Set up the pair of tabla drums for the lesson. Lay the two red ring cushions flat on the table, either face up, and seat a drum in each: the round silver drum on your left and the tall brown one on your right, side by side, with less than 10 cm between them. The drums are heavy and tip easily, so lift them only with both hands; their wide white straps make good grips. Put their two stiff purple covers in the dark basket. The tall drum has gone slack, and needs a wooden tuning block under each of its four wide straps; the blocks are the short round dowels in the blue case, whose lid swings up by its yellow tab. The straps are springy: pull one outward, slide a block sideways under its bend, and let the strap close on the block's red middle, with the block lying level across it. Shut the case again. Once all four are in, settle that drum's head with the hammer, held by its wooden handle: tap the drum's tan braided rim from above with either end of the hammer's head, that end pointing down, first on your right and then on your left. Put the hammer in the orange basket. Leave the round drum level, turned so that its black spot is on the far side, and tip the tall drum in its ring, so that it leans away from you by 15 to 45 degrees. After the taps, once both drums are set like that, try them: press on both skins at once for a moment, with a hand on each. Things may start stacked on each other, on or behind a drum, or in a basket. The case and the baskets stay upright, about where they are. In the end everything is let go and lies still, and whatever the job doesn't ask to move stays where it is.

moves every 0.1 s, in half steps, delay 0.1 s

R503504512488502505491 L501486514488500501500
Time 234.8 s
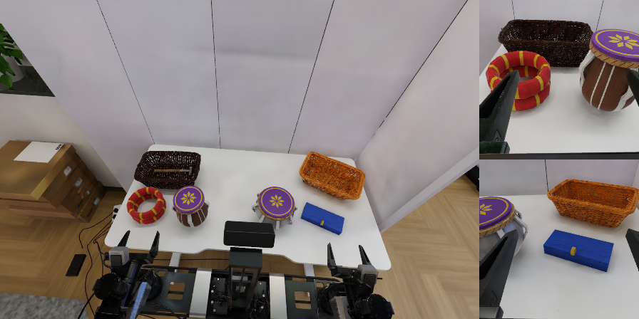C549 R588671311506499600600502494098 L420673321504503600600494497098

R507508524476504511491 L501472530474500503500
R510522540463506514481 L507464558462500504490
R508526548457506514485 L508466578456502504490
R506526540464506512486 L503484600452496504488
R503520530474504507492 L507498614454498502493
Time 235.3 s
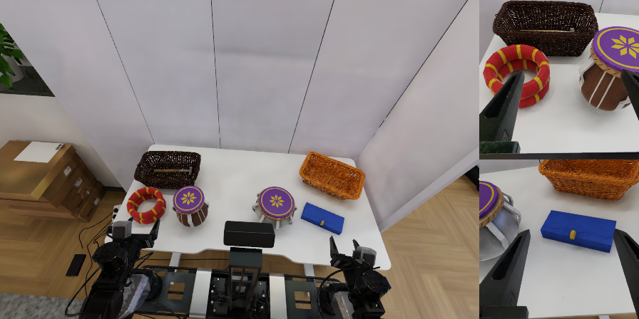C549 R590676318510524597599509487074 L421666332503528596600495499087

R504526534472506509482 L515502617455494486488
R504536544465510514485 L507496618459480470491
R501552556455510512473 L505500616460470466486
R499562564450512508480 L503508614462464464490
R499576566448516504482 L505526618464460468484
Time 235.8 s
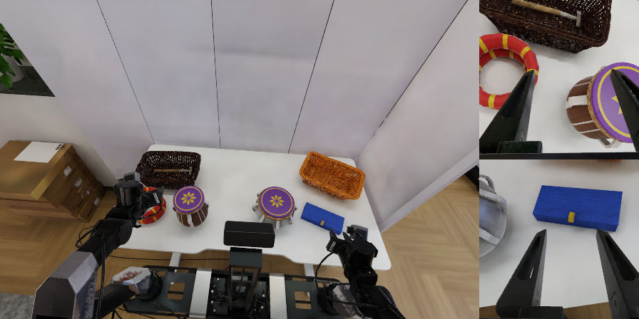C549 R591684329514551585596514475041 L422665360499559581595474520068

R495586566450516500491 L506540622465458472489
R494594554456514498495 L508556622467460473484
R496596544460516500500 L505564620471458475488
R497576526470512499500 L503570610475454475484
R497552518480506499500 L503574602475450473490
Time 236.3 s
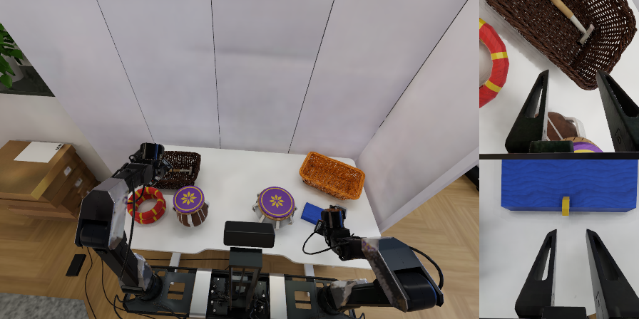C549 R591705341524578558591503458028 L422676388491579560567461562042

R498524510492504498500 L502572590479448473491
R498508506 L504570586481448473495
L502572578483446475500
R498498502 L499576576485444477500
L499586564489456482500
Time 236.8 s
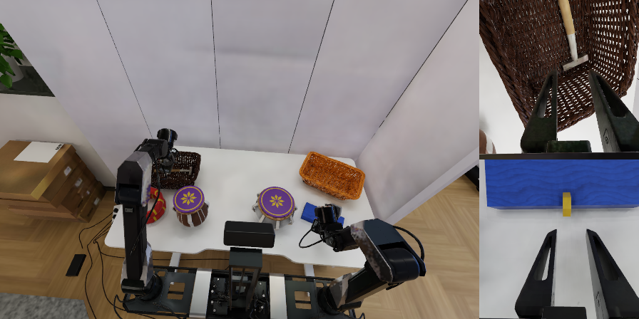C549 R591710343527581552589499455028 L422692408488591540517462591030

L496592554493470488500
L495576532496486494500
L495558520
L498530510
L500510504
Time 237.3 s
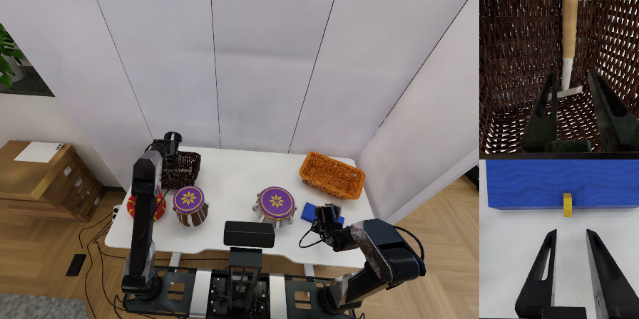C549 R591710343527581552589500455028 L421709418489593534496465594030

hold
hold
hold
hold
R505512514502500500500 L498522504
R509522526504498500500 L494542510
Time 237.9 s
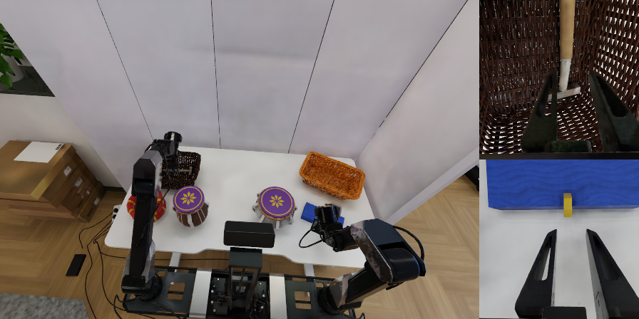C549 R591709344526580554590500455028 L421709419489593535496464593030

R511534528 L491558512
R515540521500502498500 L489564513
R513532515 L490548510
R510526506 L494534506
R506514502496500500479 L498516504500500500470
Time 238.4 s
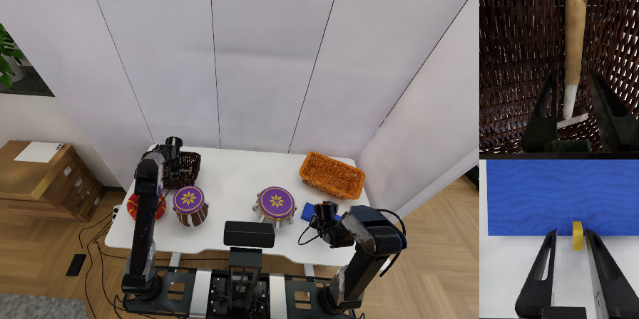C549 R592715351527578557590501456028 L419720422488593534496465594030

R504508498498500500479 L498504504500500500470
R502504498498500500490 L500500502500500500485
L500500502500500500488
L500500502500500500488
R500504498 L500500502500500500488
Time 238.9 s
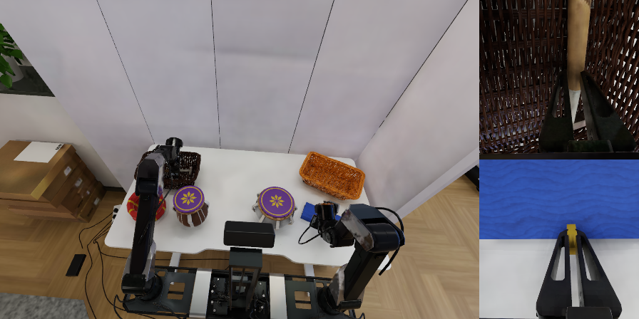C549 R593716351528578556589500455008 L419721422489593534496466594013

R502486502506498498500
R502466506512498493500
R507446518522500489500 L500480492
R513434527527502487500 L499460484
R518436537528502489500 L499432472
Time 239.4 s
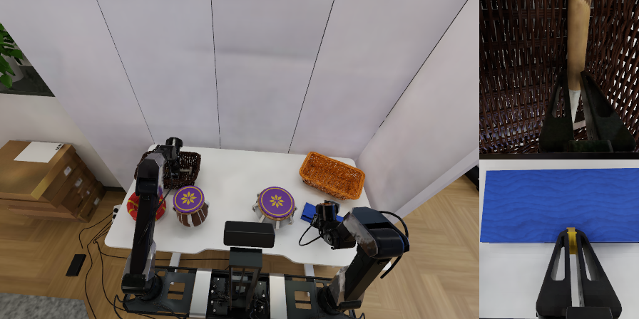C549 R594711352530574561590499456008 L419721421489594533496467594012

R520438543526502491500 L501406470502498500490
R520444545516502495500 L514392461502488500500
R520452545506502502500 L528390453500478500500
R518460539498502504500 L554398451496506510500
R518466535494504506500 L574406451491536520500
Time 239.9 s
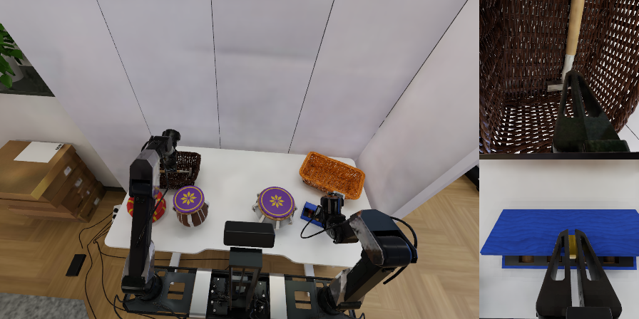C549 R597703359531569565590499457008 L421700412485594530489468594000

R515472531490504508500 L568440461487562525500
R515472531488502509500 L557464475485580527500
R515474531486502509500 L543480478485580527500
R515476531484502509500 L539482480485580525500
R515480531482502509500 L539486478483582525500
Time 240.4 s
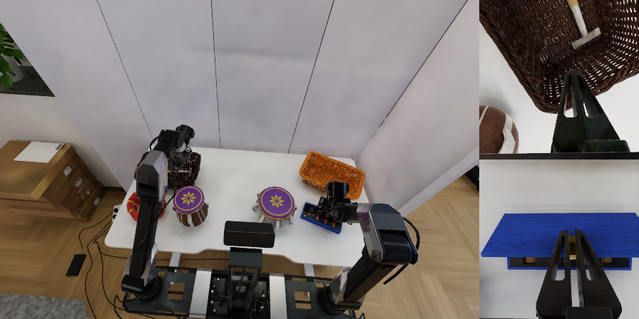C549 R599701363525582552590500457008 L434688405482594529551484584000

R515482531482502509500 L539486480485582525500
R516484533480504511500 L535488484487582525500
R518484533480502511500 L533492484487584525500
R518488533480502511500 L533496484485582525500
R518490533478502511500 L533496482485582523500
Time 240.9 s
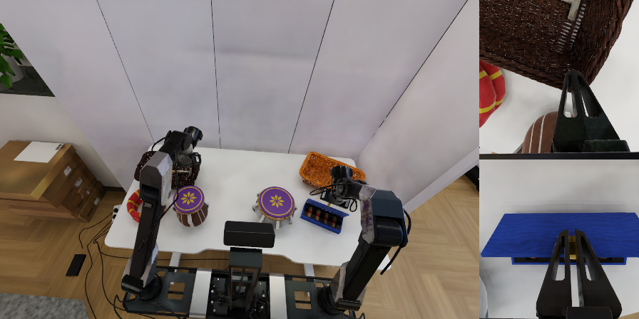C549 R601700368515594531590500457008 L442686401483594530597510524000

R517494531478502511500 L533498484485582523500
R517496529480502509500 L531496485487582523500
R515498527480502509500 L533498484487584523500
R515500527480502509500 L535498482487584523500
R513500523484502507500 L535500482487582523500
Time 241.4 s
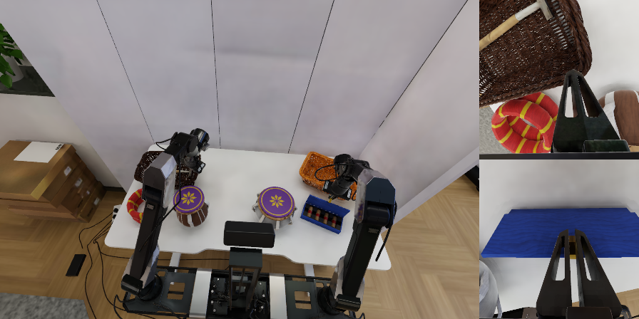C549 R603701372505599509590500456008 L449686399485594531581529449000

R513500521488500505500 L537502482489582521500
R511498516 L537502480489584521500
R509496512 L537502478489584521500
R506496508 L539502478489584521500
R506494508 L539502480489584521500
